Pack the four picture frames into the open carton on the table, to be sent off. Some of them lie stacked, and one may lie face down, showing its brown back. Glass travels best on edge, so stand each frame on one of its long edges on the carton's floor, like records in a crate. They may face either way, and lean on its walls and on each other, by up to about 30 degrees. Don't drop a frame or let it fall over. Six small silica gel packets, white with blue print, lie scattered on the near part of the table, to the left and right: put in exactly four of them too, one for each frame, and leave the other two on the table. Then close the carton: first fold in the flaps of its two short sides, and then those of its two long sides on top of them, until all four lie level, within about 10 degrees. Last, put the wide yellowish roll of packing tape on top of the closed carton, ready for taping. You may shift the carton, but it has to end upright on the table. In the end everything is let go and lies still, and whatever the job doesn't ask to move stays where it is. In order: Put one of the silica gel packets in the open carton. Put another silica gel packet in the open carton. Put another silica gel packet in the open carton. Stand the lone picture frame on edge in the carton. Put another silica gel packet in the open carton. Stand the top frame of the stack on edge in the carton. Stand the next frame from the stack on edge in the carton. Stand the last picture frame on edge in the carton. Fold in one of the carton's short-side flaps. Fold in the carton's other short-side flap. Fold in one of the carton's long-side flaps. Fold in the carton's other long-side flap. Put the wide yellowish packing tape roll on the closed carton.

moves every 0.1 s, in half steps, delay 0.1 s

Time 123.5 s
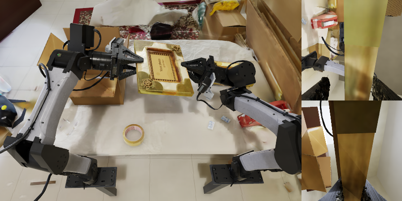C557 R522618362403479511522402504019 L489610356597523509522403506046

hold
L500504504
L500502504
L500502504
L500502504
L500502504
L500504504
L500504502
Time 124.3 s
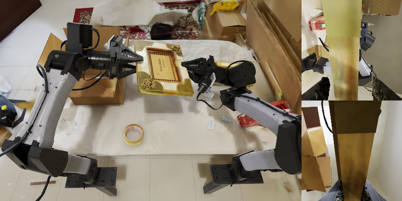C557 R522617362403479511522402504019 L489609356597523510522403505046

hold
hold
hold
hold
hold
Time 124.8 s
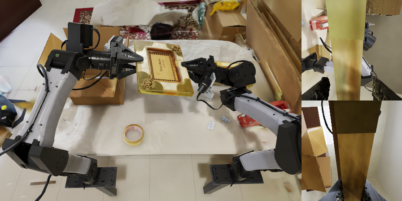C557 R522617362403479511522402504019 L489610356597523509523403505046

L500500500500500498460
L500500500500500498460
L500500500500500498476
L500498498500500498482
L500498500500500498482
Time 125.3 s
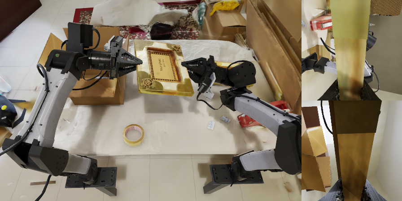C557 R522617362403479511522402504019 L489610356597523509523403505019

L500498498500500498482
hold
hold
hold
hold
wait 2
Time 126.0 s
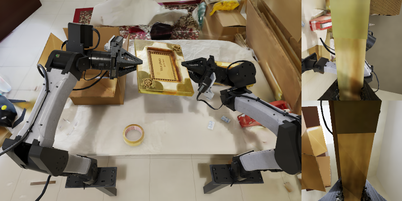C557 R522617362403479511522402504019 L489610356597523509522403505019

hold
R498500498500498500524
R498500498500498500524
R505500493502496500521 L500500496
R513500491 L499496494
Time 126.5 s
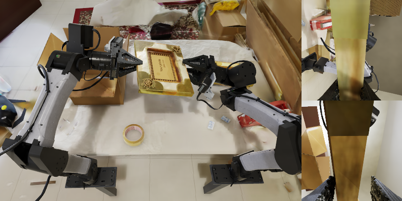C557 R522617362403478511522403503041 L489611356597523510523403507019

R540514496500498498500 L491494491502504500490
R562530502495500494500 L483494487
R593564528489522489500 L451486488498496502490
R608586545483540485500 L419474491496486502490
R613608552478556482500 L398460501494472503490
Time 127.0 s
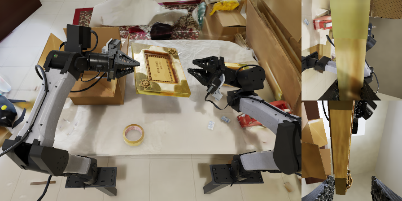C557 R536622365405480523521402501042 L483611357595526515525404512019

R612622560474566480500 L394460507490462503490
R609630571470574479500 L401468511484458501490
R611636578468580479500 L403472513482454504490
R616636580468584479500 L407476516480450506490
R620638580470588479500 L407480520479448508490
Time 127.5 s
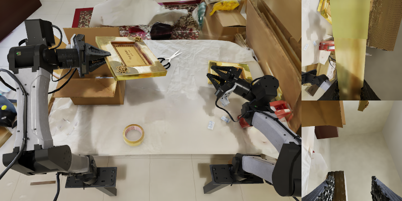C557 R557639375424494564512401504042 L460604362584531544522406525019

R623636575472590480500 L408490526477446508490
R625630571474590480500 L407498532475444508490
R627624569476590480500 L407508538473442510490
R627626569476590480500 L407514540473440510490
R616624566480586480500 L409520540473438514490
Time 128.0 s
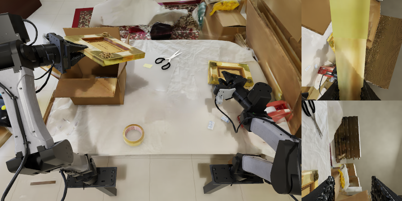C557 R579662388469514594507402517042 L443603367561543566515411543019

R606614561486580479500 L409524540473438516490
R585606557490568481500 L415532542476438520490
R573598554492558483500 L418540544476438522490
R548576548497540486500 L430554542474438526490
R531552549501524492500 L440564548474442528490
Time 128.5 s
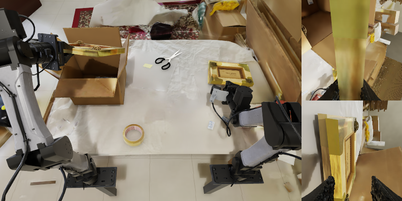C557 R593692396511535593505406535042 L430609372530560574505422562019

R512524545506512495500 L454572548474448528490
R502518540504504498500 L458568550478452528490
R495514529 L468548545488464525490
R492512525 L474530541496474520490
R492508519 L473510535501482516490
